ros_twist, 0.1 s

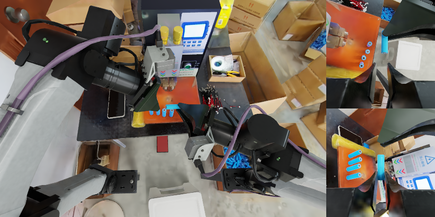R 195 13 250, 43 90 -10, 50 -15 86, 13. L 205 84 271, 1 -77 -64, -94 -22 25, 22. Camera 28 70 642, 40 -1 -92, -2 -100 1

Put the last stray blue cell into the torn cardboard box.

right_twist: {linear: {x: 0.005, y: -0.001, z: 0.000}, angular: {x: 0.00, y: 0.00, z: 0.00}}
right_gripper: {position: 0.000}
left_twist: {linear: {x: 0.000, y: 0.000, z: 0.000}, angular: {x: -0.02, y: -0.02, z: 0.02}}
left_gripper: {position: 0.021}
